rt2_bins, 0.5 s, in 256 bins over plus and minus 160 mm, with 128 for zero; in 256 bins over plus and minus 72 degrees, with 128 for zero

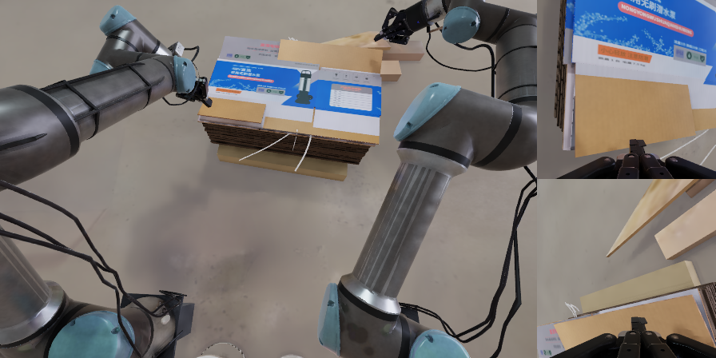R 940 -355 355, 30 57 -76, -35 -68 -64, 0. L 654 216 338, -4 -50 -86, -7 -86 50, 0. Camera 124 -19 999, 38 4 -93, 5 -100 -2

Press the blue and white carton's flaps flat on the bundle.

0 128 129 104 128 128 128 255 128 129 110 128 128 128 255
